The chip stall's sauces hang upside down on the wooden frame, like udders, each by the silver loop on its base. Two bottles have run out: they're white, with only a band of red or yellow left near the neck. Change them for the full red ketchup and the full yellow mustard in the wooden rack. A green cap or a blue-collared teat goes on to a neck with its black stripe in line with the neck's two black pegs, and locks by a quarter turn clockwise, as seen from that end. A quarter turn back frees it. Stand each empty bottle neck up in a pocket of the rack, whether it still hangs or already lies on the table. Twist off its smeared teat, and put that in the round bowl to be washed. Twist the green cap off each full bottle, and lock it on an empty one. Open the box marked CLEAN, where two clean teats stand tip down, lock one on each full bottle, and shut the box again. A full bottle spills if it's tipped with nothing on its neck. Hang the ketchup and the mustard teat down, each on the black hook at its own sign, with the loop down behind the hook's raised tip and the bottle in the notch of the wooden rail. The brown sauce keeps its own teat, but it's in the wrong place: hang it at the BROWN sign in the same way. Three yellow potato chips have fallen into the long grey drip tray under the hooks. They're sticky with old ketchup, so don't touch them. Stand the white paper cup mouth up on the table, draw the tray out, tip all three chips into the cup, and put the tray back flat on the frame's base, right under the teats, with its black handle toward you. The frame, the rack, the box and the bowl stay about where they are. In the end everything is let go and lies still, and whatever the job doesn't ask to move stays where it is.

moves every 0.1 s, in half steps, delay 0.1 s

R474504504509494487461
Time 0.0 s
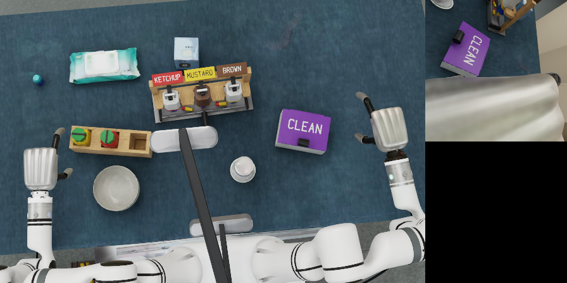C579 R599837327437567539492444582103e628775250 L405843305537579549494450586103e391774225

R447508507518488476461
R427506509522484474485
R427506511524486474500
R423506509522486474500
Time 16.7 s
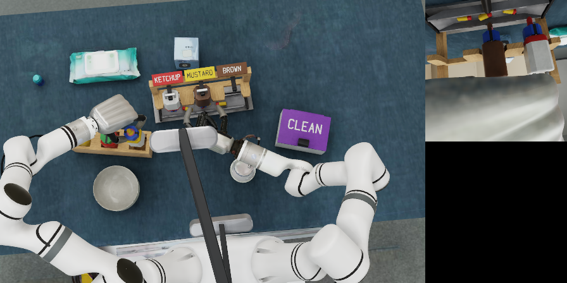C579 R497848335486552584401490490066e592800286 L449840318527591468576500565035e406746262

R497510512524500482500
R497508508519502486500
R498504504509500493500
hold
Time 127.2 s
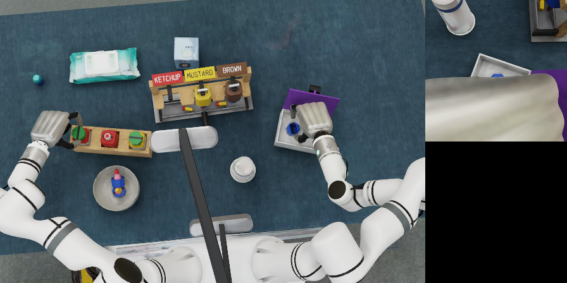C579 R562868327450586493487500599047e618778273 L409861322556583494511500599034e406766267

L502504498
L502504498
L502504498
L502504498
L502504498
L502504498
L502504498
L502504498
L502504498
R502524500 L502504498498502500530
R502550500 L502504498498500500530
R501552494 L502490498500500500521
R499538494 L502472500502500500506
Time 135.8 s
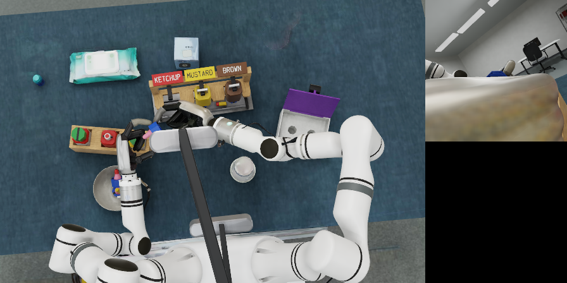C579 R468831318409469473460551576036e583776299 L465831317582465545445473579035e418815246

L502500500500500498470
L502498500500500500470
hold
hold
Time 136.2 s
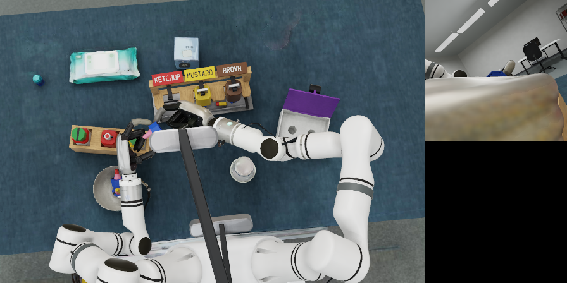C579 R468831319409469473460551576036e583776299 L465831317582465545445474579035e418815246

hold
hold
R500500498500498500516
R500500498500498500516
R512498505500500500515
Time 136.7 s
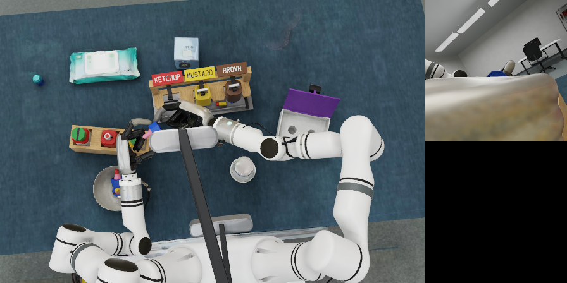C579 R468831318409469472460551576039e584776298 L465831317582465545445473579035e418815246

R523496516500502500506
R541494530
R553494537
R537498531 L493506505491496511490
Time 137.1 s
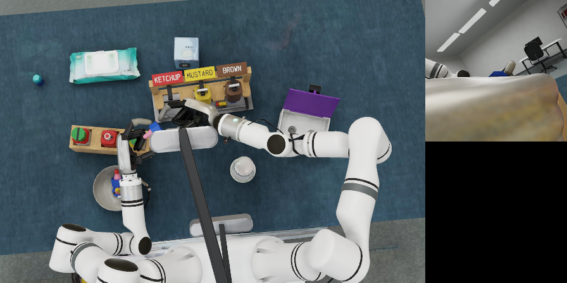C579 R475830322409469472460551576041e588776297 L465831317582465545445473579035e417813246

R513500513 L489510511482492524490
L481510512479490530490
L481510512477490530490
L479512514477490530490
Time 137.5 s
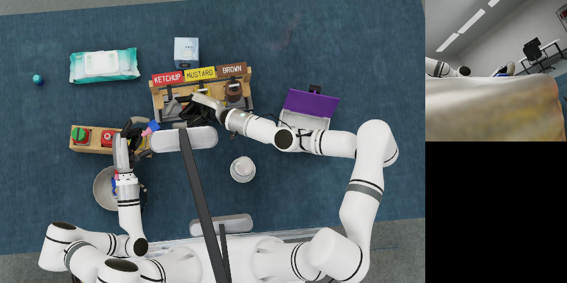C579 R476830324409469473460551576041e591776296 L463833319583490554445474579035e412808248

L479512514477490528490
L476512516477490528490
L474512516477490528490
L472514518477488528490
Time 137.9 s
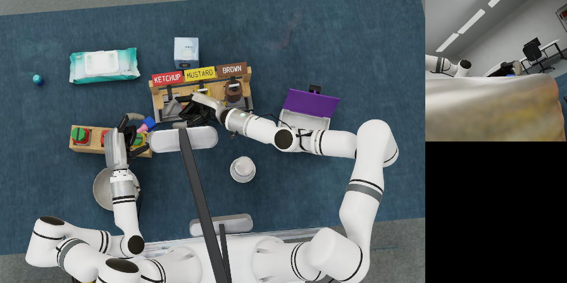C579 R476830324409469473460551576041e591776296 L458836322579517559445475580035e408802251

L470516517478488526490
L468518517476488526490
L467520515475488528490
L465520515476488526490e498480518
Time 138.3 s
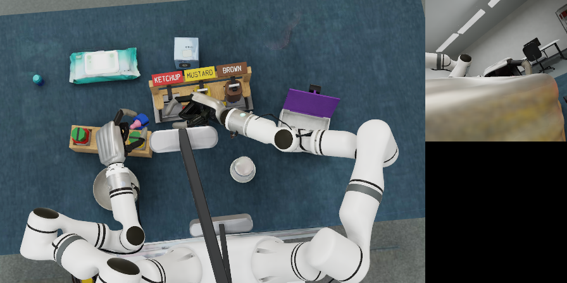C579 R476830324409469473460551576041e591776296 L453840325568543559444478580035e407796255

L463522513474488526490
L463520511474490524490
L461520509474490524490
L457518504472490524490
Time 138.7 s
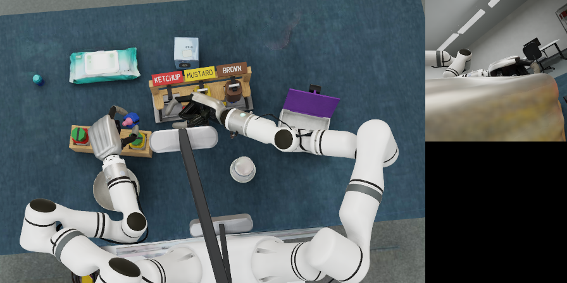C579 R476830324409469473460551576041e591776296 L445845327553566553442483580035e407791260

L458516498470492523490
L456512494470494523490
L459510490470494523490
L476506494483496512490
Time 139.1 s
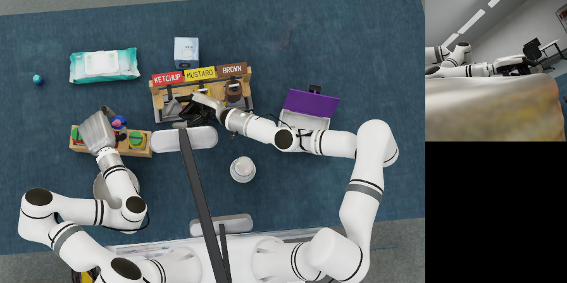C579 R476830324409469473460551576041e591776296 L437848326538584538441490580035e408785265

L481502490485496511490
L475504484481496514490
L475500488483496512490
L485502493489498507490
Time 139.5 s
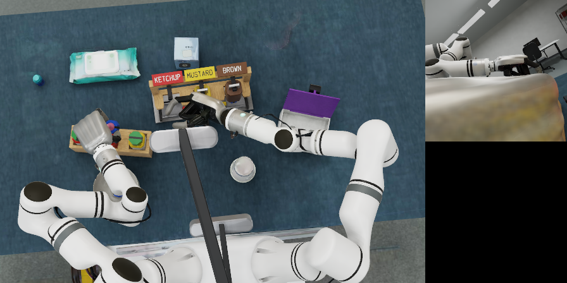C579 R476830324409469473460551576041e591776296 L433849323530591528440495580035e408781268

L489500493491500507490
L489500491489500509490
L489500491489498507490
L489500491491498507490
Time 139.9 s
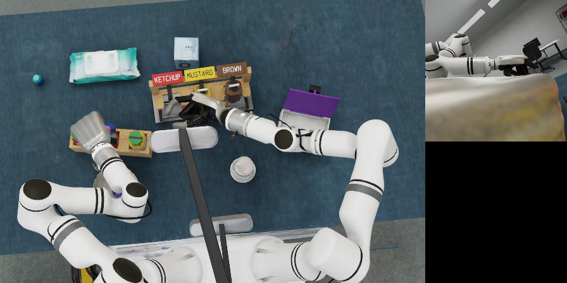C579 R476830324409469473460551576041e591776296 L431850321526594522440498580035e409778269

L487500491491498507490
L487498491489498507490
L490498495493498505490
L496498500
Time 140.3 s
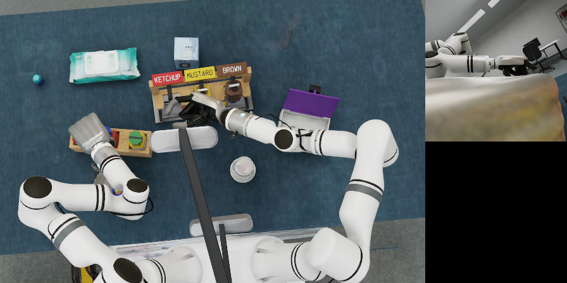C579 R476830324409469473460551576041e591776296 L429850320521596516440500580035e410777270

hold
hold
hold
L498520500500502502490
L500534500498504502490
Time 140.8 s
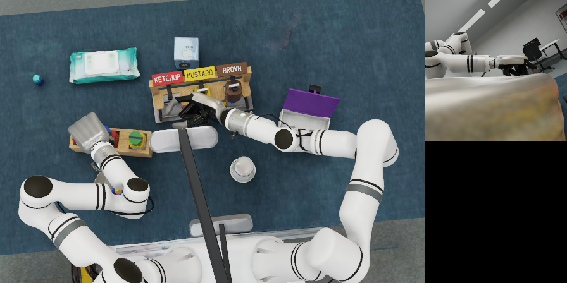C579 R476830324409469473460551576041e591776296 L429851320520597517440499580035e410778270

L502534498
L500524500
L500520500
L500520500
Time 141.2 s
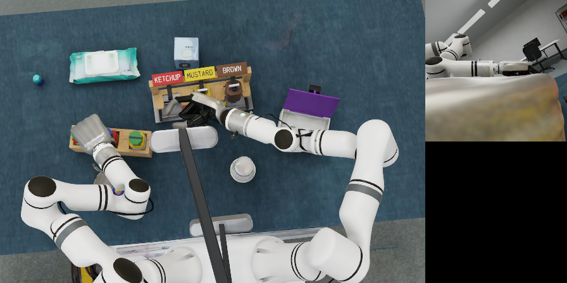C579 R476830324409469473460551576041e591776296 L429856320520597515441500581035e411781270

L500518500
L500512498
L500512498
L500514500
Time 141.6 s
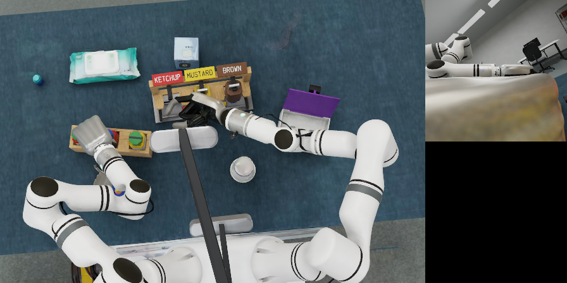C579 R476830324409469473460551576041e591776296 L429859320520597515441500581035e411782270

L500514500
L500508500500518498490
L500504498500532498490
L498506496498536500490
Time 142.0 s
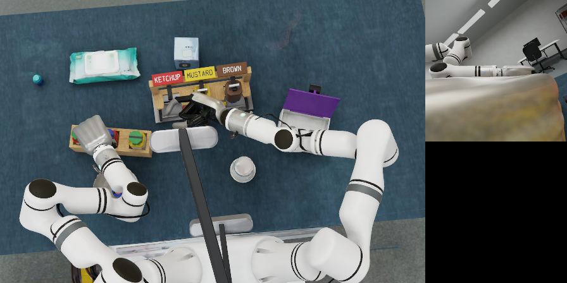C579 R476830324409469473460551576041e591776296 L429860320522597514451499587035e408780267

L498506496498536500490
L498506496498538500490
L497508494498538500490
L497508494498538500490
